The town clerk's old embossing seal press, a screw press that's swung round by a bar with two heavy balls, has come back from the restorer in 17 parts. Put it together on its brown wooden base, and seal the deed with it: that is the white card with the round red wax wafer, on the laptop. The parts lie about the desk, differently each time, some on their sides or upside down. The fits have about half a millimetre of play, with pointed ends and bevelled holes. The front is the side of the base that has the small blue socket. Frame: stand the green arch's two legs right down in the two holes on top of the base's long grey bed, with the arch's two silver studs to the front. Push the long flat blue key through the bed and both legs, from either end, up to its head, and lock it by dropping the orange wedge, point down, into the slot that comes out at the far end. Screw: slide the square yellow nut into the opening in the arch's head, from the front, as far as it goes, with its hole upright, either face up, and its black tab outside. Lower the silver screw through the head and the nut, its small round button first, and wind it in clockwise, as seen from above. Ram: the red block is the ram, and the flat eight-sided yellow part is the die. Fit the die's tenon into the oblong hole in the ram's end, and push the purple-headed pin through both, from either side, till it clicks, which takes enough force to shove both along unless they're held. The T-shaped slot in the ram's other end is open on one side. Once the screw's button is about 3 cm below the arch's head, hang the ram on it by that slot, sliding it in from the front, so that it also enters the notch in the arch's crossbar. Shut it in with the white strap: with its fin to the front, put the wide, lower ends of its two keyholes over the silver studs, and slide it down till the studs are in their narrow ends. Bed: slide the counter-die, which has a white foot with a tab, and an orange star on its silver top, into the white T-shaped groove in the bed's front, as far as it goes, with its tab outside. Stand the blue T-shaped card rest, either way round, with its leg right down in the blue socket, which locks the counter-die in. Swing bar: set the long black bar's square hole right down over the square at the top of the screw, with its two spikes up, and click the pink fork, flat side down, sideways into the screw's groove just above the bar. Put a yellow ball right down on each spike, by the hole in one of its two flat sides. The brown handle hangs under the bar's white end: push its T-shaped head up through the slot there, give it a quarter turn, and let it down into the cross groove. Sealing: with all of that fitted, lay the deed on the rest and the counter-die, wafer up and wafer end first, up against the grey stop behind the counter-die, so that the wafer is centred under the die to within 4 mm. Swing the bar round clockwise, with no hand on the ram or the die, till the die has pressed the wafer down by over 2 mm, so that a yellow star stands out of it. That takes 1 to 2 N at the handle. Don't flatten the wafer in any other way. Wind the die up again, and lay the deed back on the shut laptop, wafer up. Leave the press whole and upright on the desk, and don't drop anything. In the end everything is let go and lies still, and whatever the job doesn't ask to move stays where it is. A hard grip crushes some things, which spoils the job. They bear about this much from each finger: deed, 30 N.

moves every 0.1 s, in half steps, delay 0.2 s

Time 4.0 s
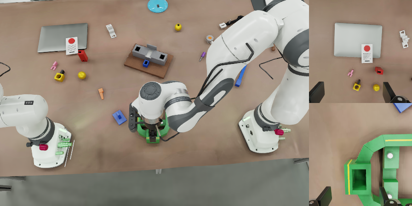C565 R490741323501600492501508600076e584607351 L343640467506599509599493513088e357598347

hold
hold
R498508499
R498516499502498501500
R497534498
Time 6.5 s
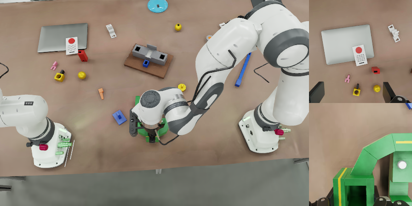C565 R489753323500600494497506600055e576612354 L355647465511598514599491487088e359596338

R495442569515450490490 L608568477525562493500
R496446583519440488490 L607568478525564493500
R497448586520436486490 L607568478522564494500
R497446590520436481490 L610566480523562492500
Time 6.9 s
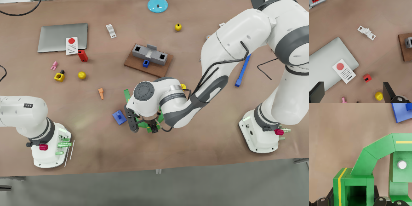C565 R488743333505600503471499596055e581609353 L375659461522595522584493447088e361594326

R496446592519436479490 L610564480523564492500
R494444591521438475490 L607564478523564492500
R494446591520440473490 L607566478523564492500
R495448594521442468490 L609566482523564492500
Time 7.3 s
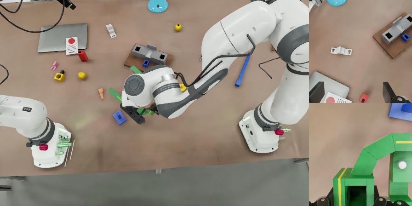C565 R488731354514596524424494565055e582608354 L402675456539589522543503410088e361594324

R494446595522442466490 L609566482523562492500
R493444597522444462490 L608562484523562492500
R495444594523448460490 L607562483523562492500
R494444595521452455490 L593554487518552492500
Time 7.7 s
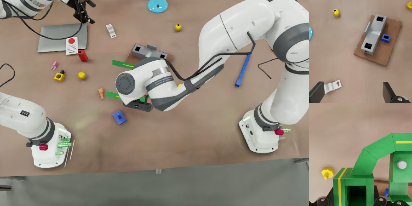C565 R487721374520586547403509524055e580610356 L425689451552584514495519402088e363595332

R492442599522454453490 L578546492516544493500
R493440600522458450490 L550528494511532497500
R492438599523460448490 L533516496506520497500
R495438601524466442490 L513502498504508498500
